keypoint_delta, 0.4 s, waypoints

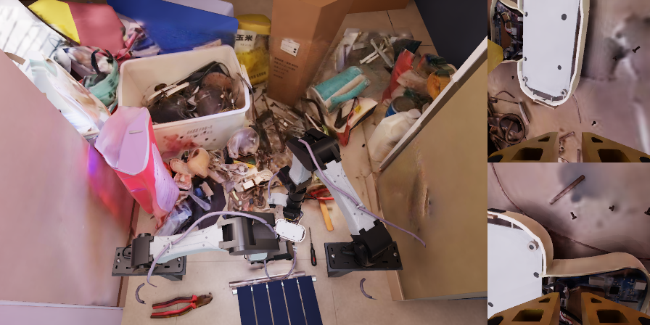R 163 1194 371, -10 97 -23, 22 24 94, 12. L 93 1156 257, 30 83 46, -18 53 -83, 12. Camera 1258, -2 89 46, 100 2 0

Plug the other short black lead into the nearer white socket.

R500502498499500496501502504 L500499499501500501501500501
